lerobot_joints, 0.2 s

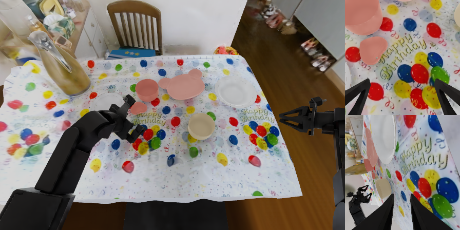R joints -9 29 -19 -63 -78 4 86, 512 -404 89, 40 71 -58, -29 -50 -81, 25. L joints 1 -20 -9 97 23 -29 -58, 494 172 80, 46 -39 -79, -65 -76 0, 99. Torso joints 40. Base. Camera 219 23 605, 51 0 -86, 1 -100 0
{"right_j1.pos": -9.5, "right_j2.pos": 29.1, "right_j3.pos": -19.2, "right_j4.pos": -63.5, "right_j5.pos": -78.1, "right_j6.pos": 3.8, "right_j7.pos": 85.6, "right_grip.pos": 25, "left_j1.pos": 0.8, "left_j2.pos": -20.1, "left_j3.pos": -8.9, "left_j4.pos": 97.2, "left_j5.pos": 22.8, "left_j6.pos": -29.3, "left_j7.pos": -57.9, "left_grip.pos": 99, "t1.pos": 40.0, "forward.pos": 0.0, "left.pos": 0.0, "turn_left.pos": 0.0}

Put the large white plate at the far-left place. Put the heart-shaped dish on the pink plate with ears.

{"right_j1.pos": -9.5, "right_j2.pos": 29.1, "right_j3.pos": -19.2, "right_j4.pos": -63.5, "right_j5.pos": -78.0, "right_j6.pos": 3.8, "right_j7.pos": 85.6, "right_grip.pos": 25, "left_j1.pos": 0.8, "left_j2.pos": -20.1, "left_j3.pos": -8.9, "left_j4.pos": 97.2, "left_j5.pos": 22.8, "left_j6.pos": -29.3, "left_j7.pos": -57.9, "left_grip.pos": 99, "t1.pos": 40.0, "forward.pos": 9.7, "left.pos": 1.6, "turn_left.pos": 0.0}
